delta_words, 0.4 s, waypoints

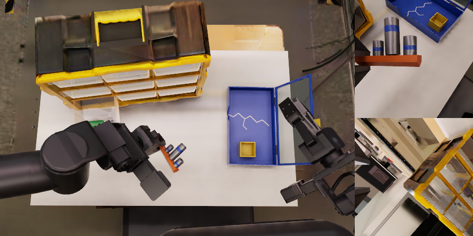R 236 628 142, -48 20 85, -64 -74 -19, 33. L -52 798 81, 37 92 13, -71 36 -60, 14. Camera 975, 0 98 18, 100 0 0

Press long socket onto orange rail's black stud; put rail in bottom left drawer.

R right 68 down 64 near 40 tipnear 2 cw 6 tipright 13 open 2 L left 45 up 15 away 22 tipaway 17 cw 27 tipleft 7 close 14
